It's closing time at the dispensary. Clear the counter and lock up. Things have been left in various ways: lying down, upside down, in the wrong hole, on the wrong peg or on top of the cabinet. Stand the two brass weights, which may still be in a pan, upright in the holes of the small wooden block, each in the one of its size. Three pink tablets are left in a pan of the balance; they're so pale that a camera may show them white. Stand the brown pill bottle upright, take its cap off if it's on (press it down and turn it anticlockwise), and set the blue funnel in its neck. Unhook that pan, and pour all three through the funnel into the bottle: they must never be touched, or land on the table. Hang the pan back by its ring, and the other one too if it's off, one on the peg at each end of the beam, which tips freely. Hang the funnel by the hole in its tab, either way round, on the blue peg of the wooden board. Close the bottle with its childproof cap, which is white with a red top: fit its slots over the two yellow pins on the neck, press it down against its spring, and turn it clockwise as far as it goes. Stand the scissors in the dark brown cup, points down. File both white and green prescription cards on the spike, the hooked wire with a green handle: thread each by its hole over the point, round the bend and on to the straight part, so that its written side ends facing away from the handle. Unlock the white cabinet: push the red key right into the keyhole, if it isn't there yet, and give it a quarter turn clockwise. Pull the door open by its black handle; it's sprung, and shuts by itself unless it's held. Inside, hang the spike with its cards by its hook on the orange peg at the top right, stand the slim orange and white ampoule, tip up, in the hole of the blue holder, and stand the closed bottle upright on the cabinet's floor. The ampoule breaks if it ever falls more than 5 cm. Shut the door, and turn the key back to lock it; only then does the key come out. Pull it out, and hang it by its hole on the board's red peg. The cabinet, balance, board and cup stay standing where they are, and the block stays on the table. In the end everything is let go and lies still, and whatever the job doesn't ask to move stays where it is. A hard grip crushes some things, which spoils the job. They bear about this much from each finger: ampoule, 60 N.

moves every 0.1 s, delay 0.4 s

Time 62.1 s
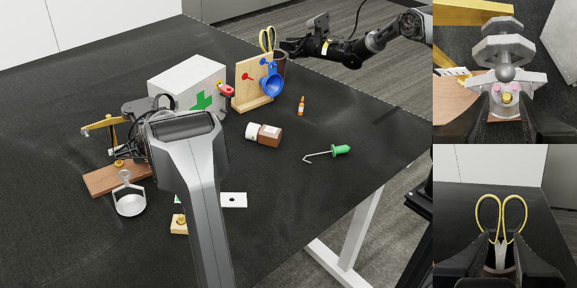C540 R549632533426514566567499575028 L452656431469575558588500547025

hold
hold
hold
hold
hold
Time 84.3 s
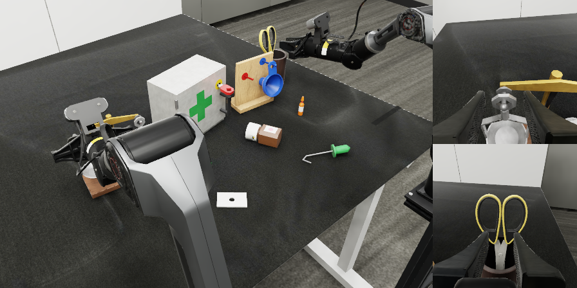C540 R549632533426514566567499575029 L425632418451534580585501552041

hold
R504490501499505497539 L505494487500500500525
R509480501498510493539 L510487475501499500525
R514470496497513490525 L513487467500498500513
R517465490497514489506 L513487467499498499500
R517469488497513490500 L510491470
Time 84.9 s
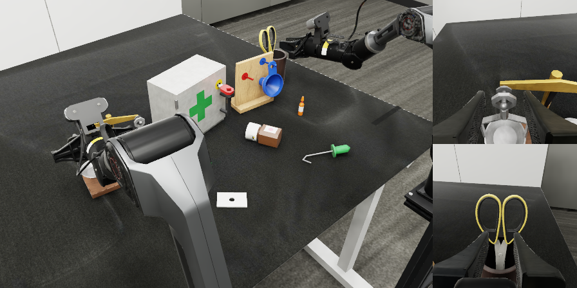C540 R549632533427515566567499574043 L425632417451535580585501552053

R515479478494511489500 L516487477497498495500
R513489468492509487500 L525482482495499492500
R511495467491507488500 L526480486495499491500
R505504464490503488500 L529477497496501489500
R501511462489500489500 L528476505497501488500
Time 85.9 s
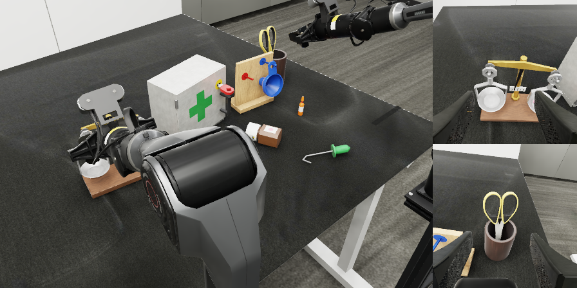C540 R556618513450545574579487560067 L443619406457547577585491552065

R495517471492495493500 L525483509498506491500
R494518471492494494500 L527484507498506491500
R492519468492494494500 L529484507498507490500
R490522463491492493500 L534481508498509489500
R493517471493494494500 L527484506499507492500
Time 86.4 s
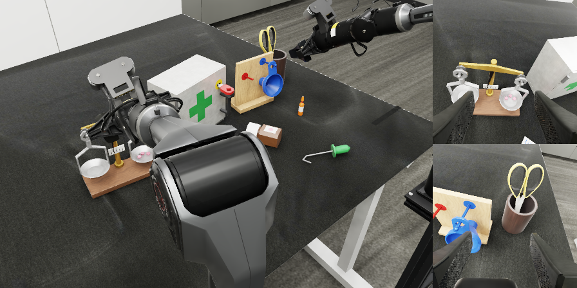C540 R554624500451558565573485567067 L453612411469553578585480548065

R493518472493493494500 L528485505499507492500
R492519469493493494500 L529486504498508491500
R489522463491491494500 L533484505498509489500
R492518471493493495500 L527488504498508492500
R492519471493493495500 L527490503498508492500
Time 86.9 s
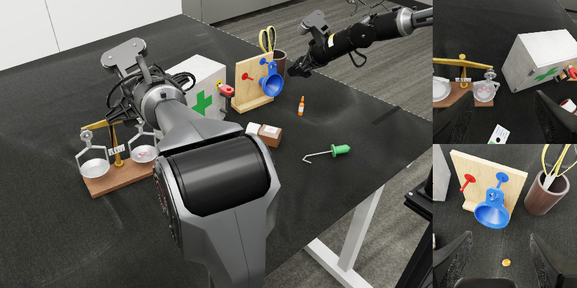C540 R551631488451568555565487575067 L463607415483558579586470541065

R491521469493492495500 L529492503497509491500
R489524464492491494500 L532491504497511490500
R492520472493493495500 L526493503497509492500
R491523472493493495500 L526494502497509492500
R490527470493493495500 L527493502497510491500
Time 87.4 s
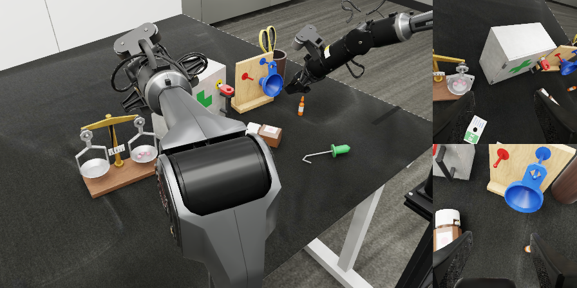C540 R548638475451576542556490582067 L474602417498560580586460532065

R488529468492492494500 L529493502497510491500
R491525474493493495500 L525494501497509492500
R492523481495495496500 L523495501497509493500
R493521486496496497500 L521496501498509493500
R493520488497497497500 L520496501498508493500
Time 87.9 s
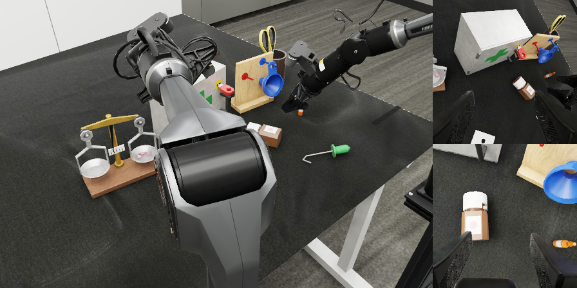C540 R544644463451581532547494588067 L483599419513562578584451524065

R493517491498498498500 L518496500498507494500
R493515493498498498500 L516496500498507495500
R494513495 L513497499498506496500
R496509498 L512498499498506495500
R497506499 L512498500498506495500
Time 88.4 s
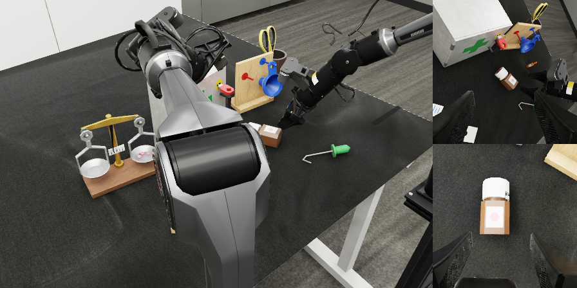C540 R541652456453585523541498591067 L492597420527561574581443517065

R498504500 L512497500498506494500
R498504500 L510498500499506495500
R498504500 L507498499499504497500
R498504500 L504499498499503498500
R499503500 L502499498
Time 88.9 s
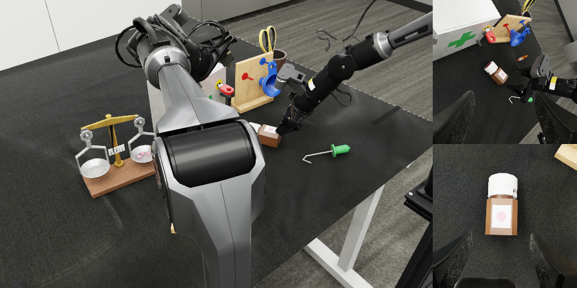C540 R540654454454586521540498592067 L495596421535560572578439513065

L501499498
L501499498
L501499498
L501499498
hold
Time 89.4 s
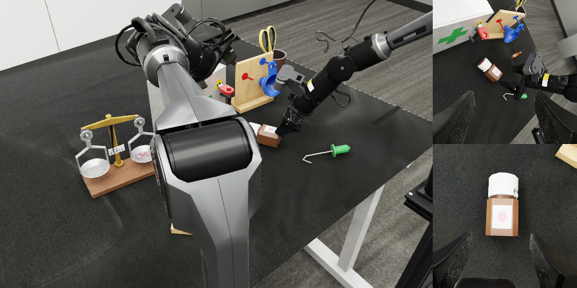C540 R539655454454586521540499592067 L497596422539560570576436511065

hold
hold
hold
hold
R492505504500500502500
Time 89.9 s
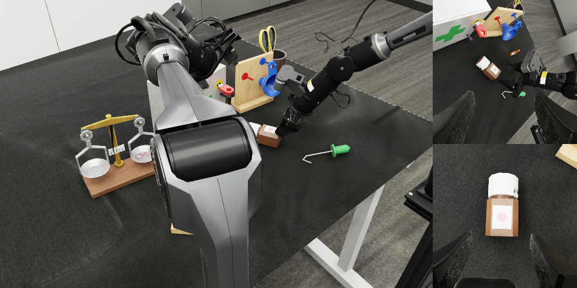C540 R539655454454586521540499592067 L498595421541560569576436510065

R484509508500501503500
R481515510
R483516510
R488513507
R490511505
R491509505
R492508504
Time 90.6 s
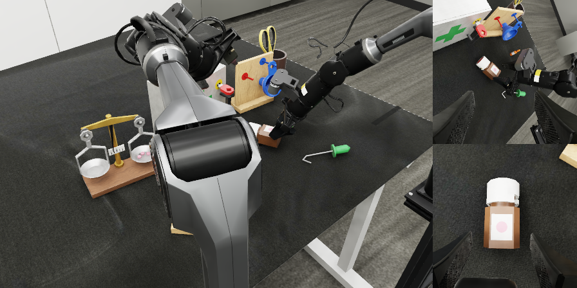C540 R535660456453586521541500591067 L498595421541560569576436510065

R493507503
R493506503
R494503503
R497502501500499500500
R501502499
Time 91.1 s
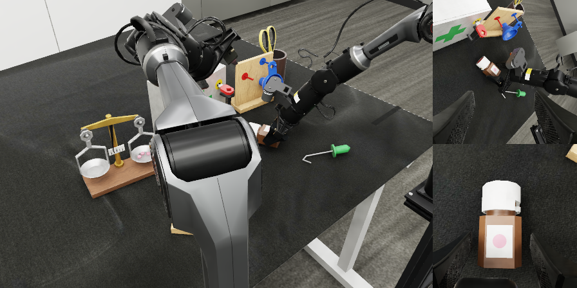C540 R532666457453586521541500591067 L498595421541560569576436510065

R502502499500499499500
R502501500
R502501500
R502501500
R502501500
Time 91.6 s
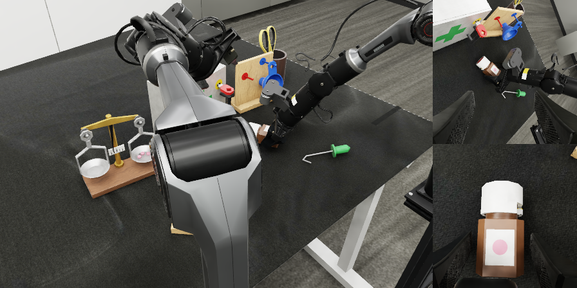C540 R531667458453586521540500591067 L498595421541560569576436510065

R502501500
R502501500
R502501500
R502501499
R502501500
hold
R501501500499500500469
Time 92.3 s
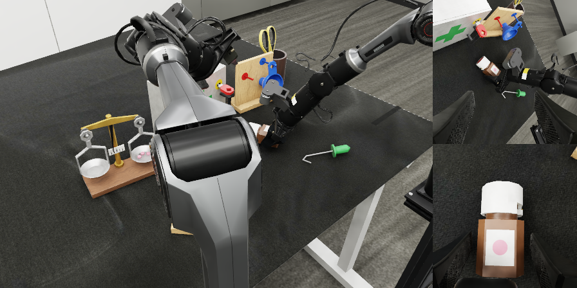C540 R532667458453586521540500592067 L498595421541560569576436510065

R500501500499500500469
R500500500500500500482
R500500500500501500491
R500500500500501500491
R500500500500500500491
hold
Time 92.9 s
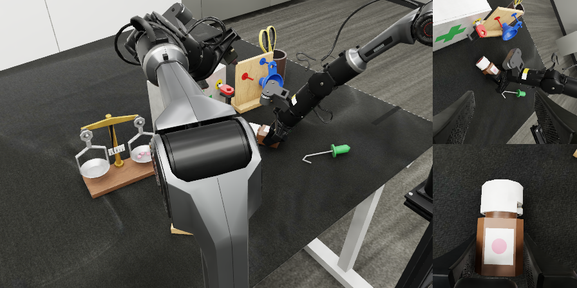C540 R532667457453586520539500592046 L498595421541560569576436510065

hold
hold
hold
R499483500
R498466500501499501490
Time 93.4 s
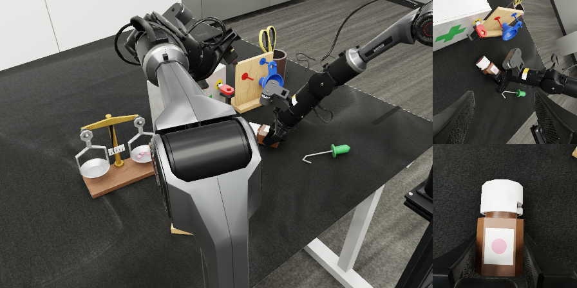C540 R532667457453586521540500592046 L498595421541560569576436510065

R495448501505498504490
R489433505510497508490
R486439500514493513490
R486452494516490515490
R486464490517488516490
R485471489517488516490
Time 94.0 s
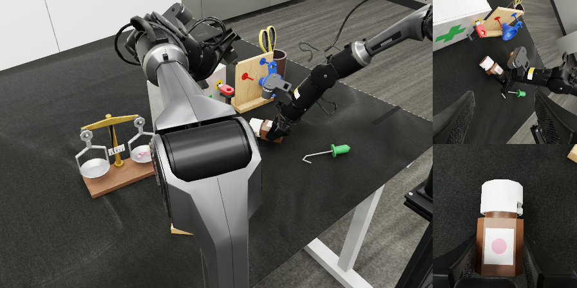C540 R533658457453586521538498592046 L498595421541560569576436510066

R482471489517488517490
R479470489517488518490
R477466489517488519490
R476464488517487519490
R475461486517487520490
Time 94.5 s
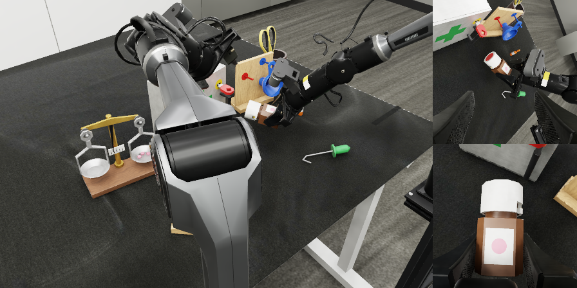C540 R530647454439574528528488595046 L498595421541560569576436510066

R475459484517486520490
R476457482517486520490
R476456481517487521490
R477456480516487521490
R478455479516487521490
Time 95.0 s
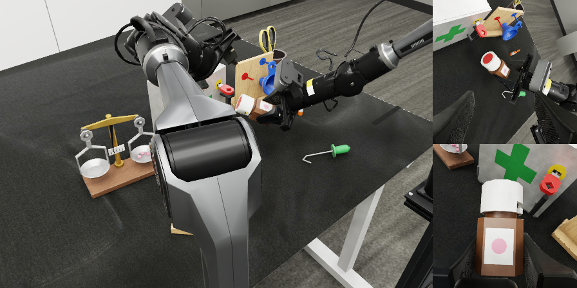C540 R522639449420553529516472595046 L498595421541560569576436510066

R479456477515486520490
R480457475515486520490
R482458474515486520490
R483457474514486520490
R486459477513488519490
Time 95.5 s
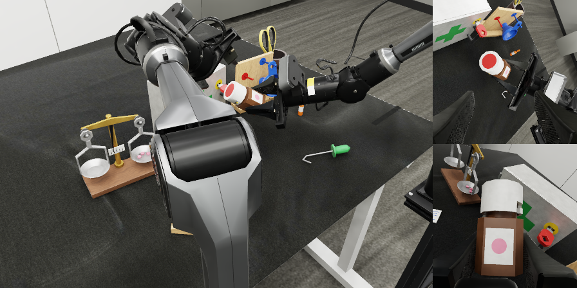C540 R515628443408530523509458590046 L498595421541560569576436510066

R487461480511489517490
R491469486507492513490
R494476491504495509490
R497482494502497507490
R498484496501498506490
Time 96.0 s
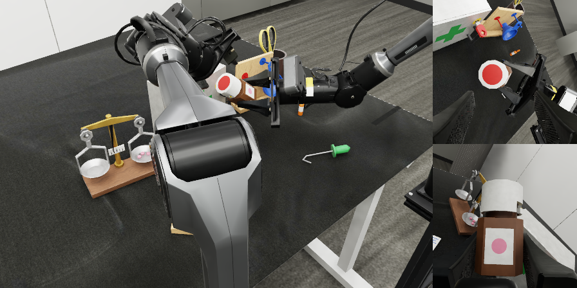C540 R509617435401507510504444582046 L498595421541560569576436510066

R498484496501498506490
R498484497501498506490
R498486497501499505490
R499490498500499503490
R499495499
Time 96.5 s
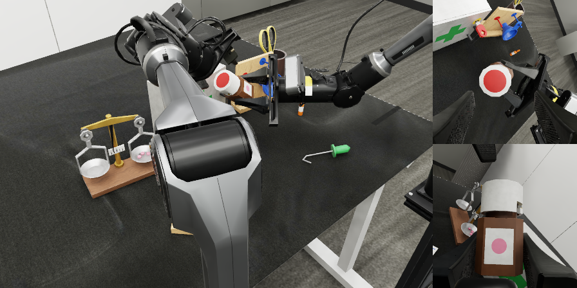C540 R508614433400503507503441581046 L498595421541560569576436510066

R500497499
R500498499
hold
hold
L502503508501500500500
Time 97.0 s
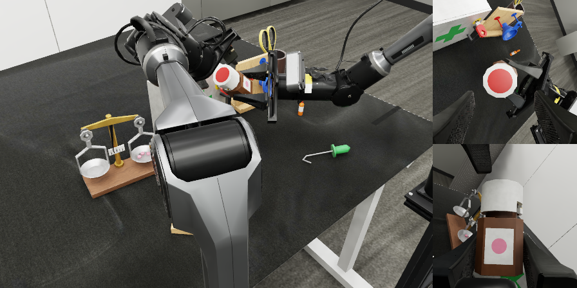C540 R507612433400499505505441581046 L498595421541560569576436510066

L503505517502499501500
L505509520
L508510519
L507508513
L507506510
L506505509
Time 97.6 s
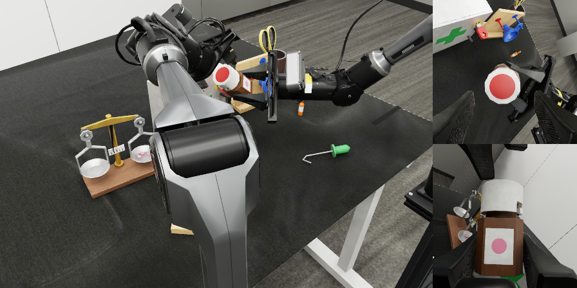C540 R507611433400499505505441581046 L498597424540559570576436511066

L506505509501500500500
L506505508
L505503507
L504502502499501499500
L502503499
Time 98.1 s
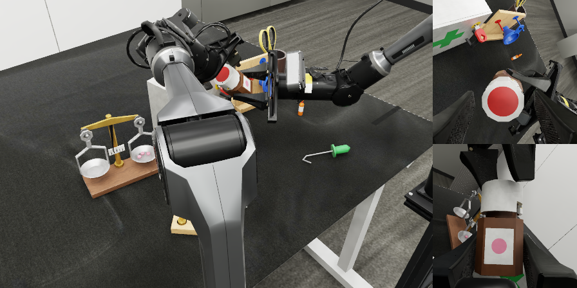C540 R507611433400499505505441581046 L500601429540559570576436511066

L502503497
L502503497
L502503497
L502502497
L502502498
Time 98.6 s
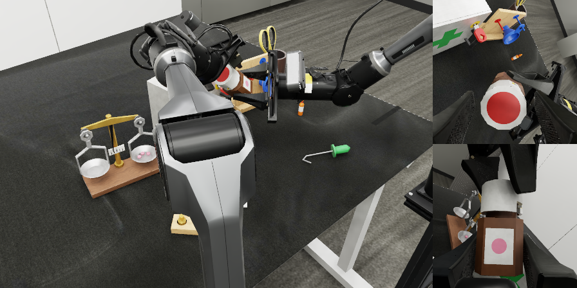C540 R507611433400499505505441581046 L501602430540559570576436510066

L502501498
hold
hold
hold
hold
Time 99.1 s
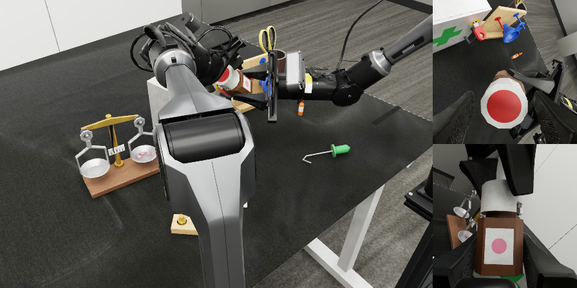C540 R507611433400499505505441581046 L501603429541560569576436510066

hold
hold
hold
L500500500499500500470
L500500500499500500470
L499500500499500500483
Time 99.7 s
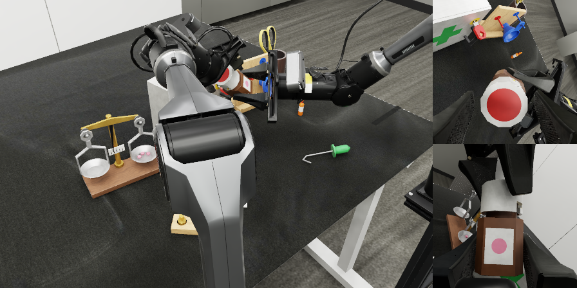C540 R507611433400499505505441581046 L501603429541560569576436510066

L499499501500500500492
L499500501500500500491
L499500501500500500491
hold
hold
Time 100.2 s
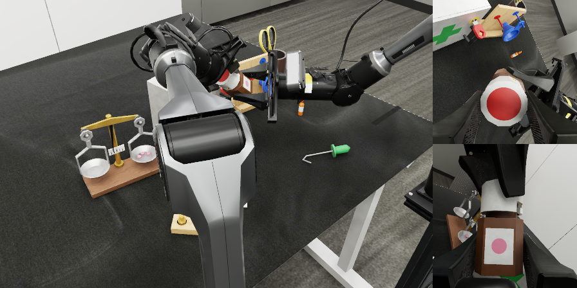C540 R507611433400499505505441581046 L502603429542560569576436510046

hold
hold
R500501500500500500515
R500501500500500500515
R500501500500500500510
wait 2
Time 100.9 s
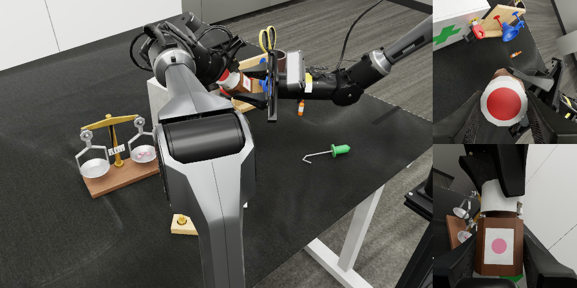C540 R507611433400499505505441581049 L502602429542560568576435510046

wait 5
R515501500500500500533
R529501500499500500533
R541504500498501499519
R545506502497502498500
R531505502498502498500
